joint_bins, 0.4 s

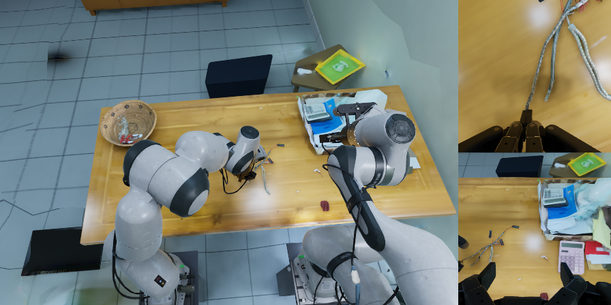R joints -2 -64 -9 -163 -5 128 -6, 351 -356 396, 48 1 -88, 1 -100 -1, 89. L joints -41 20 -1 -131 0 144 -15, 369 -28 53, -9 8 -99, -47 -88 -3, 4. Camera -130 39 1227, 48 -2 -88, -7 -100 -2

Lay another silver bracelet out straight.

128 128 128 128 128 128 128 255 129 127 126 176 138 56 164 0
